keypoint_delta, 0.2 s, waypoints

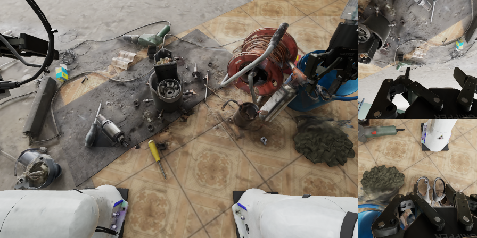R 394 403 254, -4 86 -51, -100 -2 4, 60. L -338 302 291, 3 86 50, -100 2 3, 88. Camera 705, -1 92 38, 100 1 0

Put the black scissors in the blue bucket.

R592517576468488486548492482
